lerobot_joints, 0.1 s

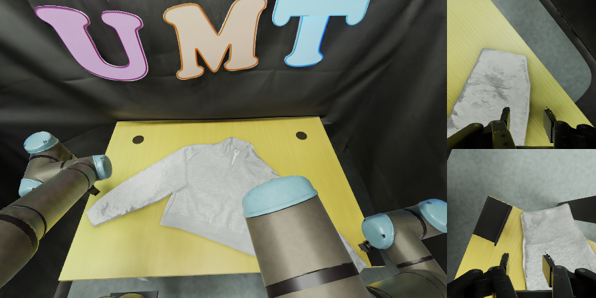R joints 10 -109 142 -124 -89 -103, 188 -544 103, 3 0 -100, -40 92 -1, 44. L joints 101 -83 119 -128 -91 53, 437 497 103, 2 -1 -100, 65 76 1, 44. Camera 15 -21 901, 61 -3 -79, -4 -100 1
{"right_j1.pos": 9.9, "right_j2.pos": -108.8, "right_j3.pos": 142.0, "right_j4.pos": -124.1, "right_j5.pos": -88.7, "right_j6.pos": -103.1, "right_grip.pos": 51, "left_j1.pos": 101.2, "left_j2.pos": -82.7, "left_j3.pos": 119.4, "left_j4.pos": -127.9, "left_j5.pos": -91.3, "left_j6.pos": 52.5, "left_grip.pos": 51}

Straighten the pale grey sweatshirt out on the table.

{"right_j1.pos": 10.2, "right_j2.pos": -108.1, "right_j3.pos": 142.3, "right_j4.pos": -125.1, "right_j5.pos": -89.1, "right_j6.pos": -103.2, "right_grip.pos": 50, "left_j1.pos": 101.2, "left_j2.pos": -82.0, "left_j3.pos": 119.2, "left_j4.pos": -127.9, "left_j5.pos": -91.2, "left_j6.pos": 53.1, "left_grip.pos": 50}
